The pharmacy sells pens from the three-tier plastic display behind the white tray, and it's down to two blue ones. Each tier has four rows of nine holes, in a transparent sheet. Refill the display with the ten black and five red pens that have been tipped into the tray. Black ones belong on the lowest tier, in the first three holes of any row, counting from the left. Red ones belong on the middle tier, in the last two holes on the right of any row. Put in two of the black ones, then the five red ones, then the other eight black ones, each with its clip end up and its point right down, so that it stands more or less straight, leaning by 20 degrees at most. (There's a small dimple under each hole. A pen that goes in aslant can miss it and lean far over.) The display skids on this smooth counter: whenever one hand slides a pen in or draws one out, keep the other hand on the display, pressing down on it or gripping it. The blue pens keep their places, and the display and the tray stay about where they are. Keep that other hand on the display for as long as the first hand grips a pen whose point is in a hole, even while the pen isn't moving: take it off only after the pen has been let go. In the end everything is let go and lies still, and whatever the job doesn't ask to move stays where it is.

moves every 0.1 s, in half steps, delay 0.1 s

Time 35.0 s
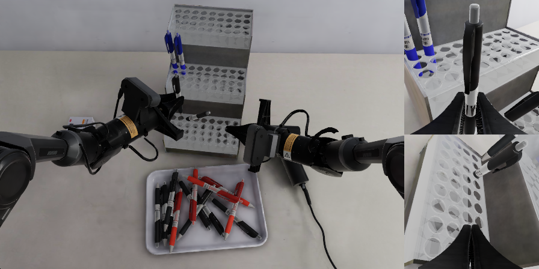C558 R515660359422538549514434574000 L487642369566526571573500432010

R499518490496498496500 L498506500502500502491
R499518490496498496500 L496514500
R499518490496498496500 L496522500
R499520490496498496500 L496526500
R499520490496498496500 L496532500502500504491
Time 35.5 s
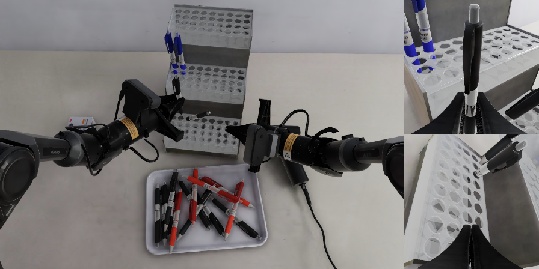C558 R515660359422538549514434574000 L487644369566525571573500432010

R499518490496498496500 L496536498
R499520490496498496500 L496536498
R499520490496498496500 L496534498
R499518490496498496500 L496530496
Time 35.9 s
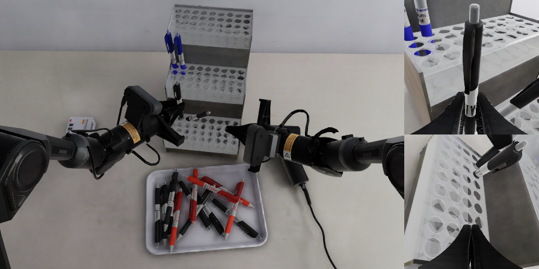C558 R515660359422538549514434574000 L487650369566525571573501432010

R499520490496498496500 L496526496
R499520490496500496500 L496524496
R499520490496498496500 L496522496
R499520488496498496500 L496522496
